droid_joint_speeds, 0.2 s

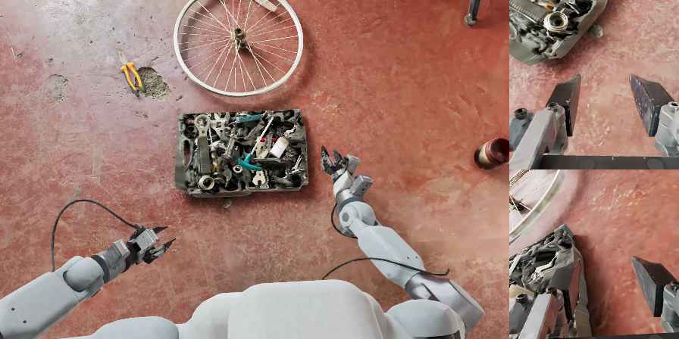R joints -61 59 -11 73 72 14 10, 518 -221 83, 85 12 -51, -16 -87 -46, 46. L joints 2 3 94 -110 -42 -12 10, 247 290 213, 39 -54 -74, -81 -58 -1, 42. Camera 120 47 1452, 24 -1 -97, -5 -100 0

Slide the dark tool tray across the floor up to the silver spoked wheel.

[-0.35, -0.55, 0.17, 1.00, 0.32, -0.42, 0.57, 0.14, 0.00, 0.00, 0.00, 0.00, 0.00, 0.00, 0.00, 0.59]
